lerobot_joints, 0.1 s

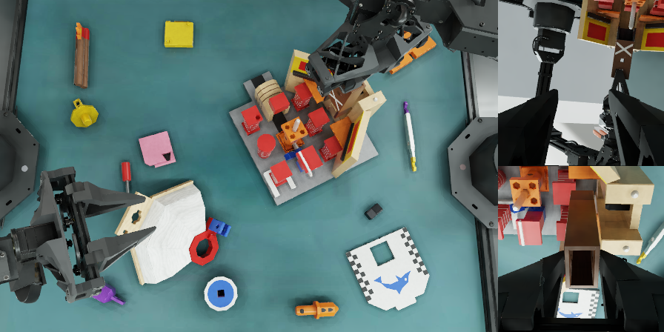R joints -16 -4 9 0 84 44, 90 -145 212, -1 -1 -100, 47 -88 0, 23. L joints -47 -21 45 73 59 67, -107 140 230, 27 -85 -46, 92 37 -15, 37. Camera -158 14 784, 21 -3 -98, 0 -100 3
{"right_j1.pos": -16.4, "right_j2.pos": -4.0, "right_j3.pos": 8.5, "right_j4.pos": -0.5, "right_j5.pos": 84.0, "right_j6.pos": 44.1, "right_grip.pos": 32, "left_j1.pos": -46.7, "left_j2.pos": -20.8, "left_j3.pos": 45.0, "left_j4.pos": 73.5, "left_j5.pos": 58.5, "left_j6.pos": 67.4, "left_grip.pos": 52}

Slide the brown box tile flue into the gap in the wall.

{"right_j1.pos": -17.0, "right_j2.pos": -4.2, "right_j3.pos": 9.2, "right_j4.pos": -1.0, "right_j5.pos": 83.7, "right_j6.pos": 44.6, "right_grip.pos": 0, "left_j1.pos": -46.8, "left_j2.pos": -20.9, "left_j3.pos": 45.0, "left_j4.pos": 73.1, "left_j5.pos": 58.3, "left_j6.pos": 68.0, "left_grip.pos": 52}
